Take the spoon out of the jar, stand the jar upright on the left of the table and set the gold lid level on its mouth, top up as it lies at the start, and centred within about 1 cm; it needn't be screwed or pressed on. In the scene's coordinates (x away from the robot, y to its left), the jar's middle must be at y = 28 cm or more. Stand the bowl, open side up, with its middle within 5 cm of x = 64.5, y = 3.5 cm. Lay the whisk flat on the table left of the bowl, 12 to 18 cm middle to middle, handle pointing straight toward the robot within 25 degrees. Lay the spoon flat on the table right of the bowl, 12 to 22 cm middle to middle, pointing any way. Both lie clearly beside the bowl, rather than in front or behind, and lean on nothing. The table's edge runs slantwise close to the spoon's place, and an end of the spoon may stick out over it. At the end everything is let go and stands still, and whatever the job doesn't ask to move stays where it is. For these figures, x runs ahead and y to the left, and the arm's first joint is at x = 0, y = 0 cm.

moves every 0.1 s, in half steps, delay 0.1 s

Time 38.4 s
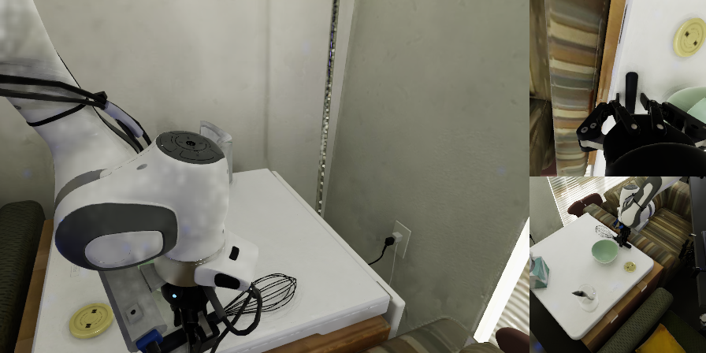C527 R474621344491599513444484581047e426470285

R501500498500500500460
R501500498500500500468
R501500498500500500478
R501500498500500500482
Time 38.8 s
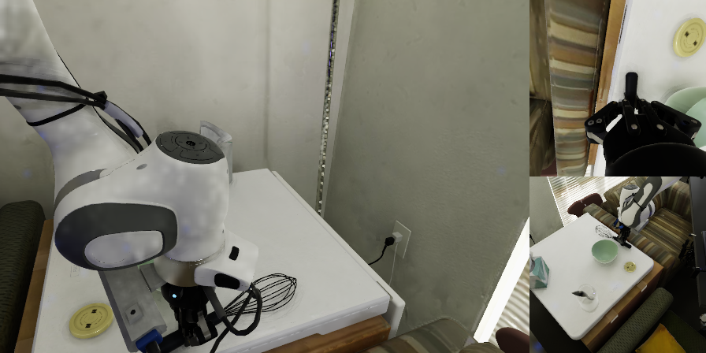C527 R474621344491599513444484581018e426470285

R501500498500500500482
R501500498500500500482
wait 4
R495470494
R488442489
R476394496
R462358503500496500490
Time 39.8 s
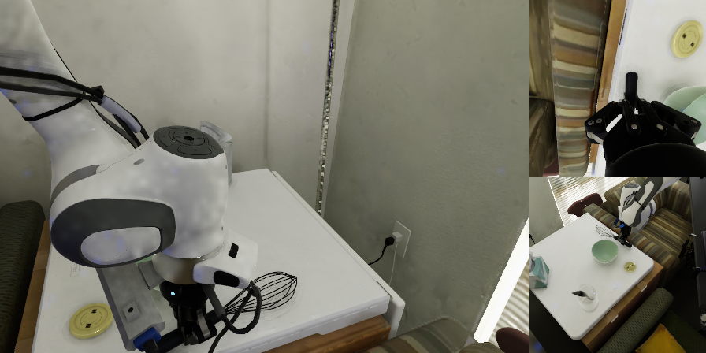C527 R474618343491599513444484581018e424467284

R437344524500492500490
R414346540497488501490
R390378557496484499490
R377408568496482499490
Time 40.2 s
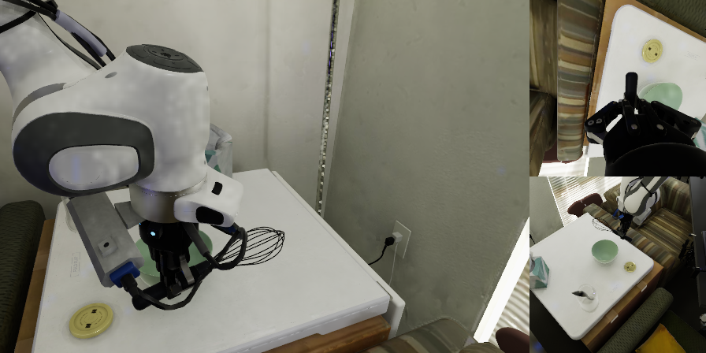C527 R466597349490598515440482578018e415454278

R370448578494480498490
R370476585495478497490
R374502598495478497490
R378520610495478497490
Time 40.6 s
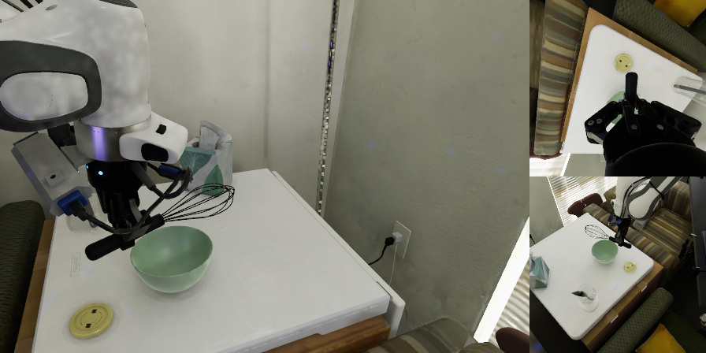C527 R446587361488598513431482570018e405449277

R387546614497480498490
R396574615497482498490
R418616604497484498490
R438648593498488496490
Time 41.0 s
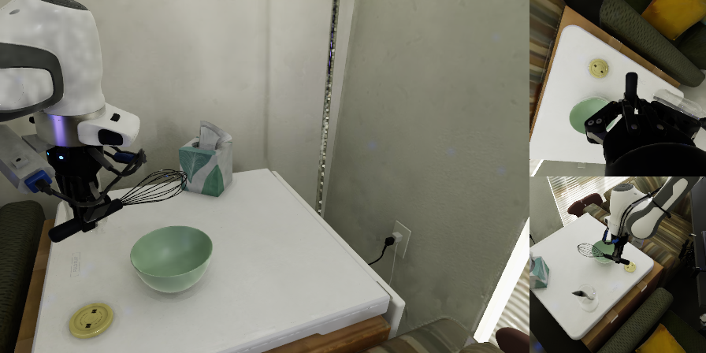C527 R427589372486598511424482562018e400451282

R469660576499494494490
R489660561502498494490
R503628538502500494490
R506594523
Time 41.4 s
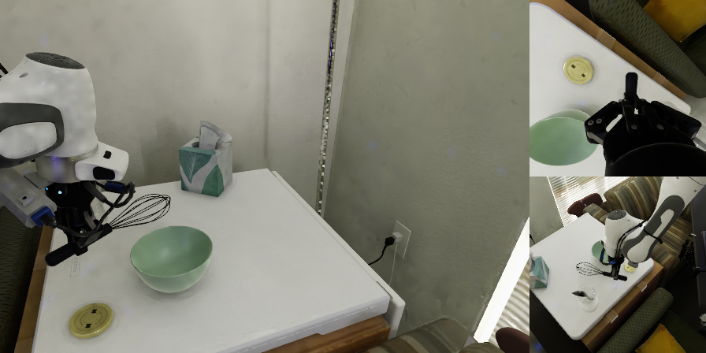C527 R417611379485599508420483558018e400465294

R507554522
R505528525
R505512528
R505510528
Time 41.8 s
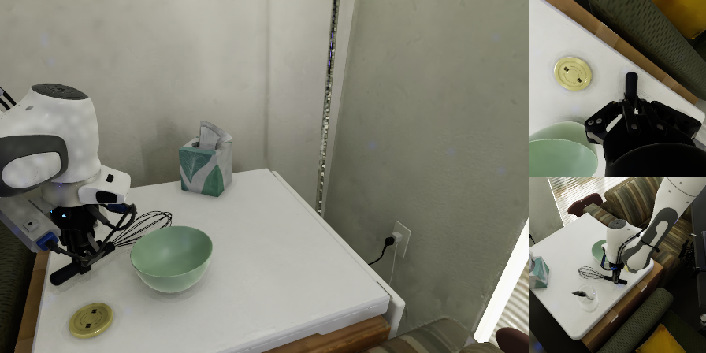C527 R417619378486599508420484558018e401471298

R505512525
R505512525
R504514522
R504512515
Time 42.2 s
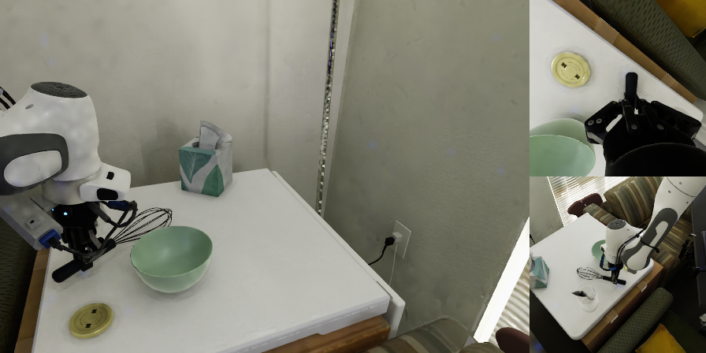C527 R418618380487599509420484557018e401472298

R504510508
R502506504
hold
hold
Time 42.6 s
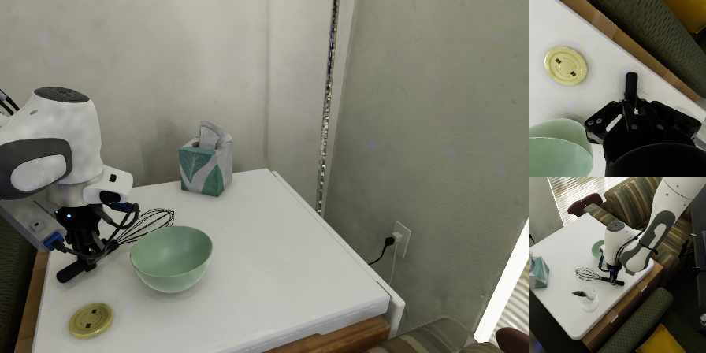C527 R418620382487599509420484558018e402474299

R498496499
R498496496
R498496496
R498496496
R499496497
R501496496
R501496496
R501496496
R501496496
R501496496
R501496496
R501496496
R499496494
R499498494
R499498494
R499500494
R501500496
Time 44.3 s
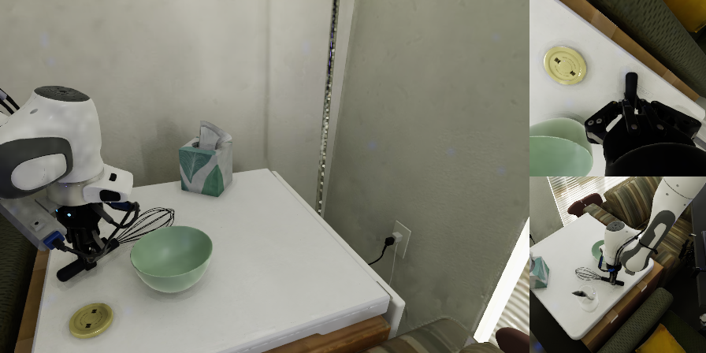C527 R418620382487599510420484558018e402473299

hold
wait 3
R499504502
R501510503
R501510503500500500530
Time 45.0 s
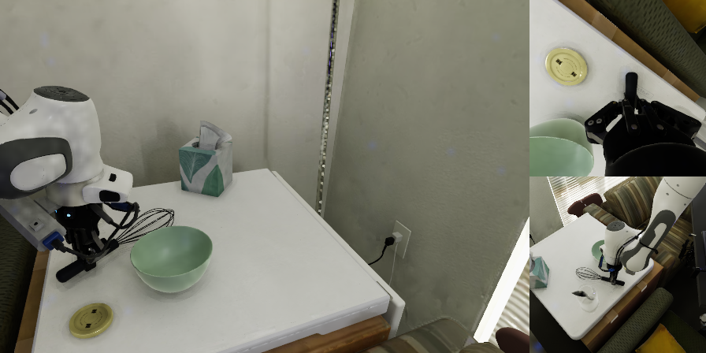C527 R418620382487599510420484558018e402473299

R501508503500500500530
R501508503500500500530
R501508503500500500521
R501508503500500500512
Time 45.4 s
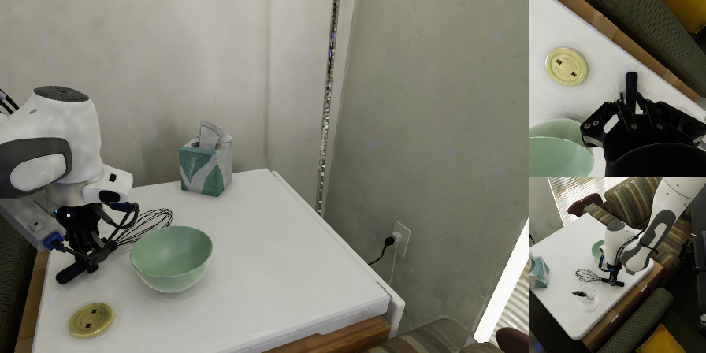C527 R418620382487599509420484558040e402473299

R501508503
R501508503
R501508503
R501508503
R501508503
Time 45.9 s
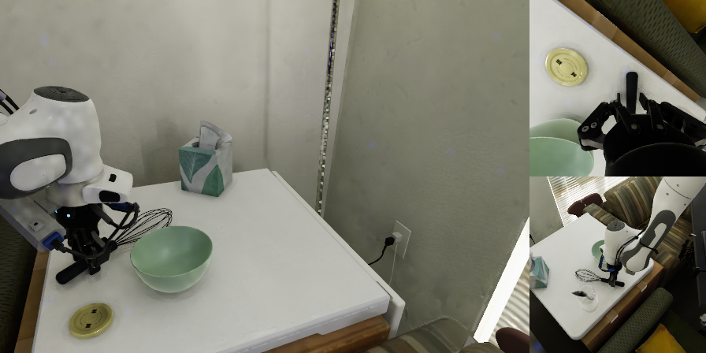C527 R418620382487599509420484558048e402473299

R499506504
R501504506
R502502508
R499478502
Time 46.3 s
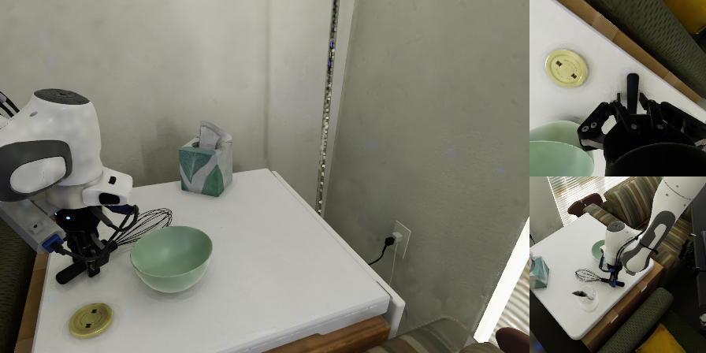C527 R418621381487599509420484558048e402474299

R499454494
R495426497494514505500
R491400496486526510500
R484386499476544517507
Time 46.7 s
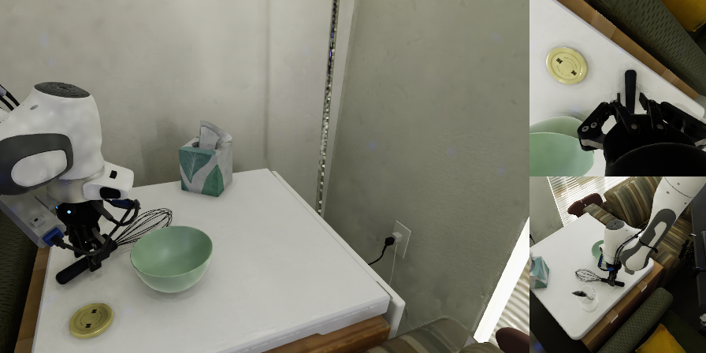C527 R418617382487599509422484561048e402472298

R480380508470558523506
R476386517471566528509
R471398524470570533500
R470410526474570538508
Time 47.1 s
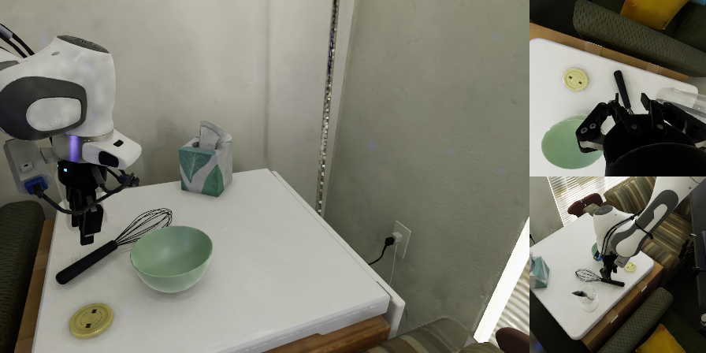C527 R418601384478598501443486581056e401466295

R472416527475570539500
R473418528480570542508
R475418529483572546500
R476418532489572548507
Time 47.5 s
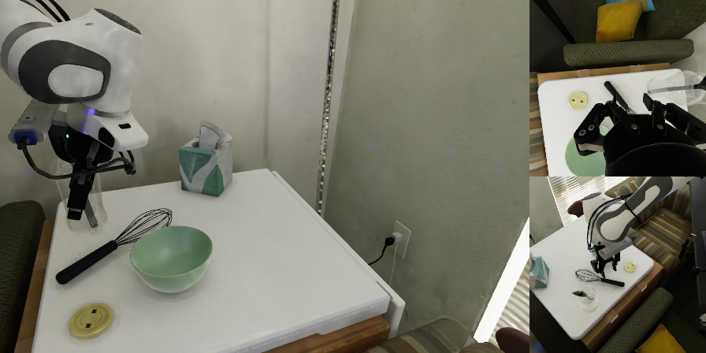C527 R415591388464593501473489596063e402465294

R473416532490570549500
R468414536496568551507
R462410537499568550500
R460410540504568551508
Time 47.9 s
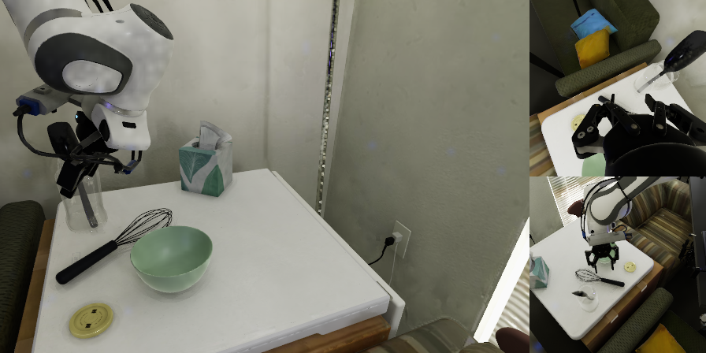C527 R414581395445582516516491598073e407464292

R458412536507568549500
R456420545511568547507
R456428552514570544500
R453446565514560536505
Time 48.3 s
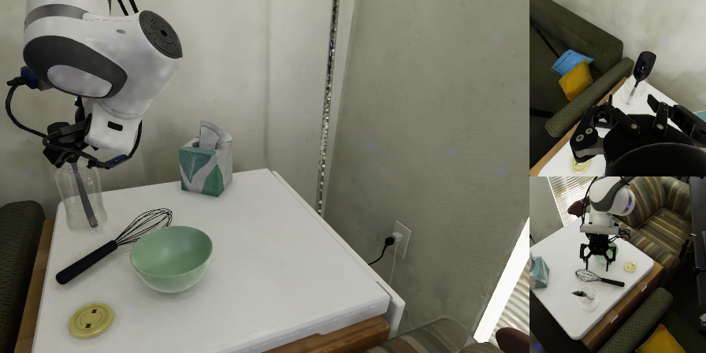C527 R410570405436566540549494587081e409462289

R452464573512552528500
R460480565507534517500
R470494554505520511500
R483500535503512507500
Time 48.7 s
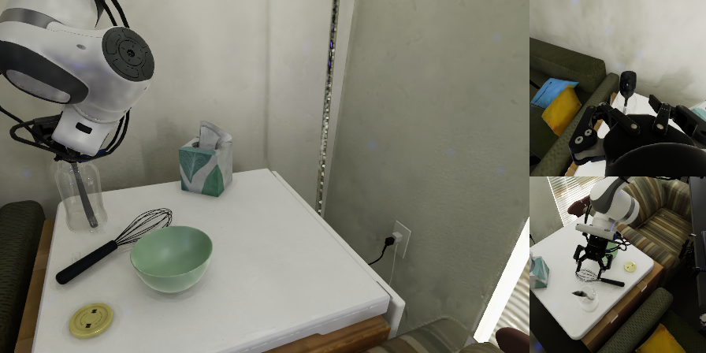C527 R404565415440555558568497573084e408461288

R492500526502508504500
R496498519501508503500
R496496517501506503500
R494494515501506503500
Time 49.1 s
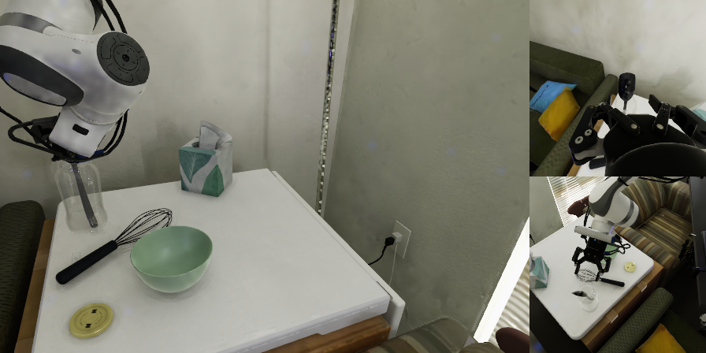C527 R404565417441554560570498572084e408462289

R493494514501506503500
R492498512
R494500508
R498500503
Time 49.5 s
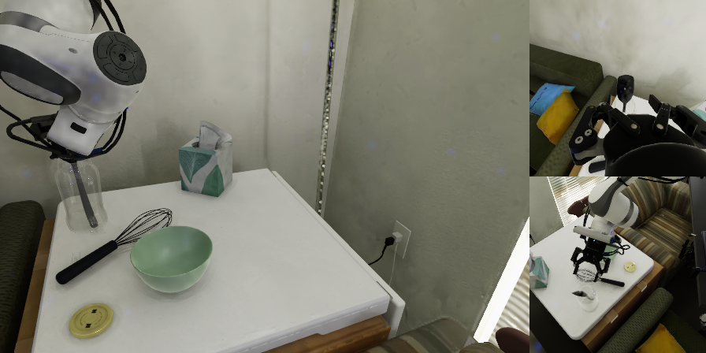C527 R403565419441553561571498570084e408462290

hold
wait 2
R486508513505496503500
R472516527508494506500
R458528539508492506500
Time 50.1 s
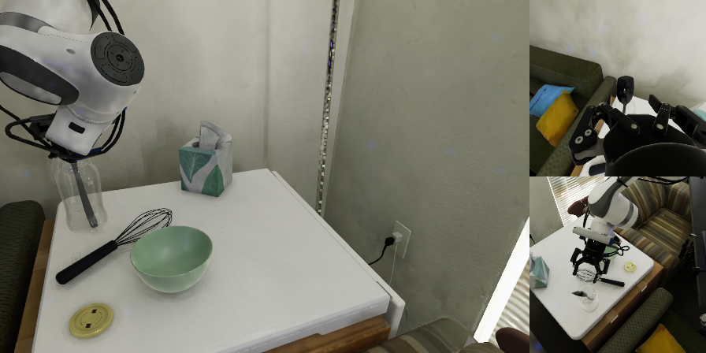C527 R402565420441552562572499569084e407463290

R450536548507492505500
R455536544506494502500
R463530540504496501500
R472522529
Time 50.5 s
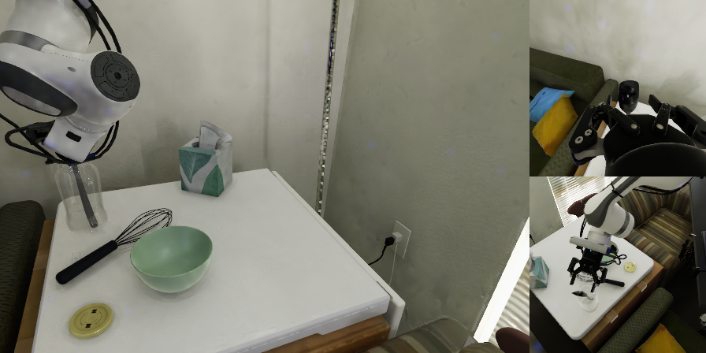C527 R395570425438550561570500571084e407469294

R481516521
R489508512
R495504507
R498500503
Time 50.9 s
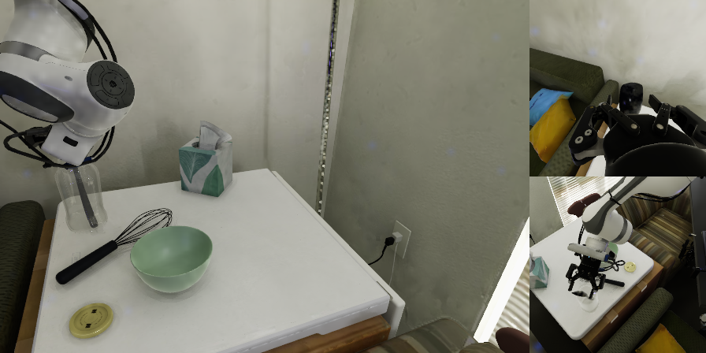C527 R392572428438550561570500571084e406472297

hold
hold
hold
hold
hold
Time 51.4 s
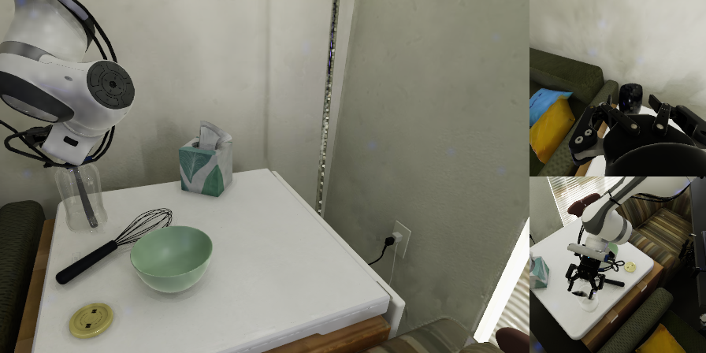C527 R392572428438549561570499571084e406472297

hold
hold
hold
hold
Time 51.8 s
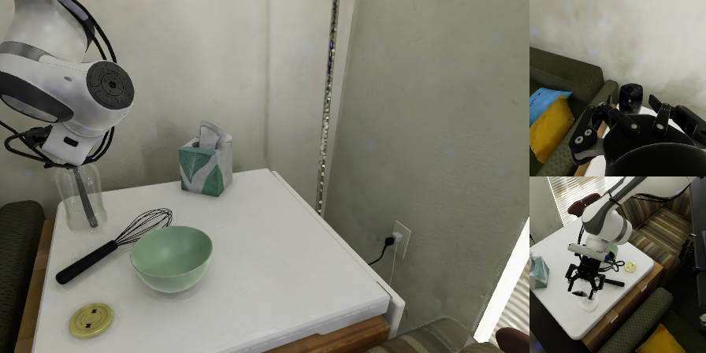C527 R392572428438549561570498572084e406472297

R500500500500500500460
R500500500500500500460
R500500500500500500460
R500500500500500500460
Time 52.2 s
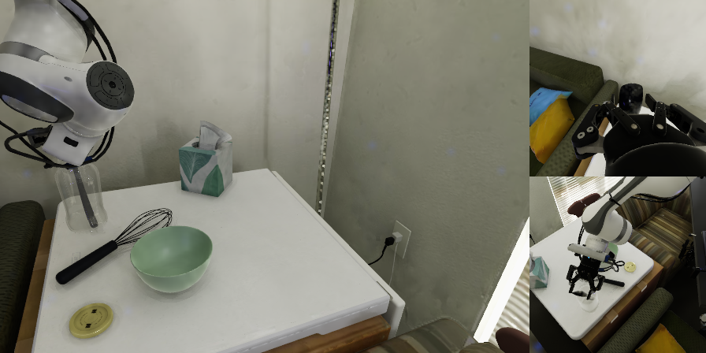C527 R392572428438549561570498572067e406472297

R500500500500500500460
R500500500500500500460
R500500500500500500460
R500500500500500500460
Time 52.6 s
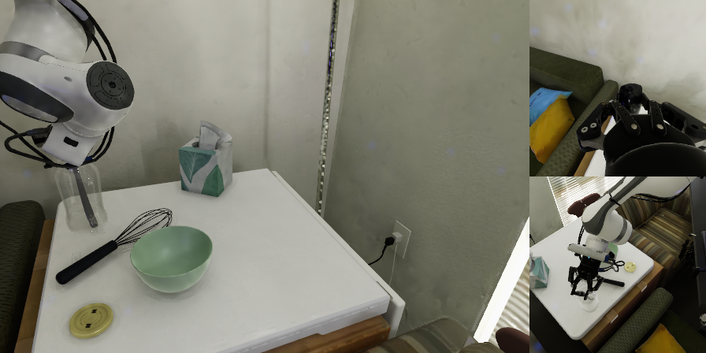C527 R392572428438549561570498572052e406472297

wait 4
R498486496
R496472492
R491436492
R488400489
R482356487
R477330484
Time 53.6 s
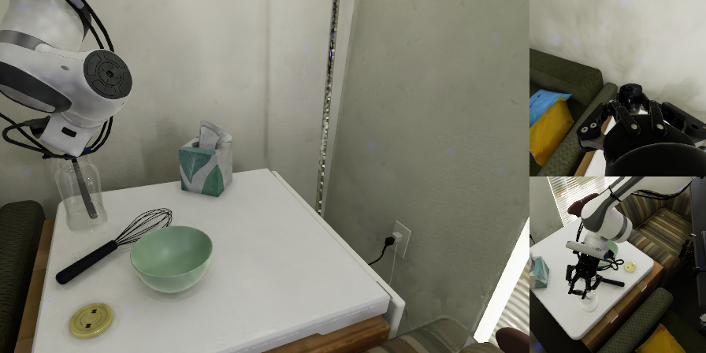C527 R391565430438548563570496571052e405469295

R472318478493498500490
R471320475491496499490
R477346470490494498490
R486374464488492496490
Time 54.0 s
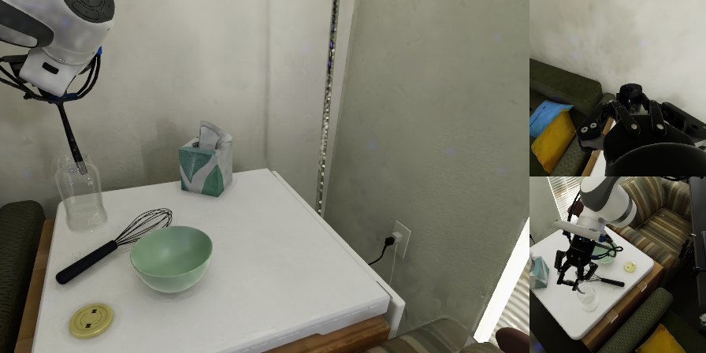C527 R388538434439546564571495571052e401459289

R515418443482482490490
R541452424476472486490
R579484407471458475490
R608504397467448467490
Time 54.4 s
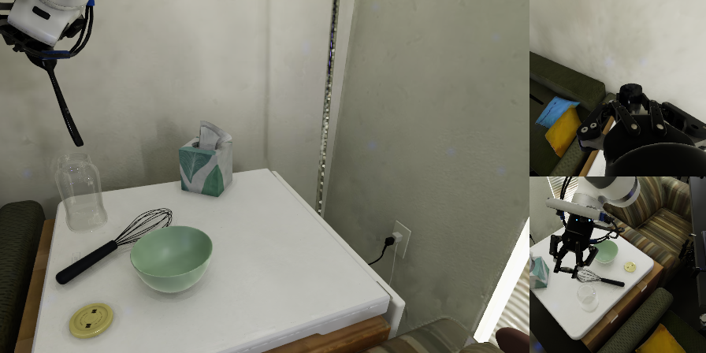C527 R389524429437553557564493577052e400453284

R627520386469442461490
R636534380468440458490
R638548379472440456490
R635556379476438454490
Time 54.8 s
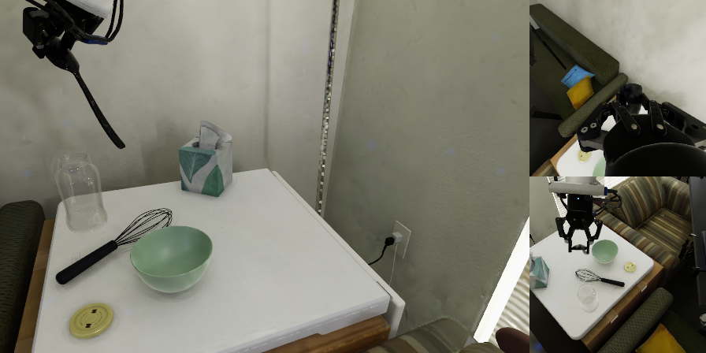C527 R406526413437572531538493592052e404454284

R634560376481438453490
R635560375484440453490
R636560370489440453490
R635558368491440453490
